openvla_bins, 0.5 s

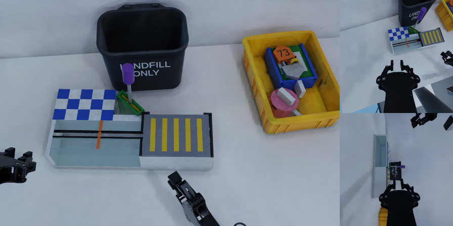R 11 124 646, -56 -71 42, 0 -51 -86, 18. L -243 70 582, 13 -15 98, 98 19 -10, 23. Camera 744, 0 -51 -86

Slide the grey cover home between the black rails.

done
